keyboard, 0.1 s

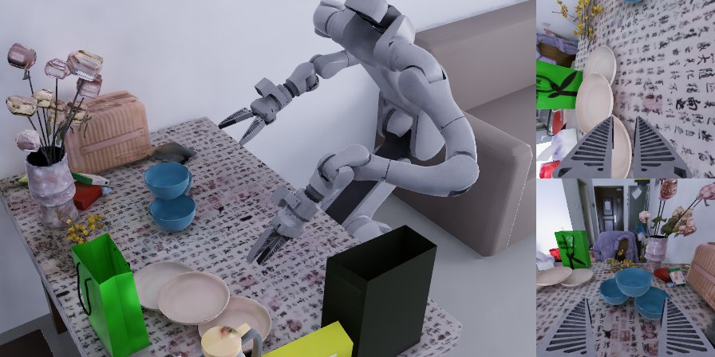R -121 1054 1802, -76 37 -54, -58 1 82, 119. L -32 1175 1323, -62 76 -20, 59 62 51, 36. Camera 1288, 0 56 83, 100 0 0

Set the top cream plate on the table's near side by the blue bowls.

R> x1 L> a10 f9 s7 k2 e3 l4 x1
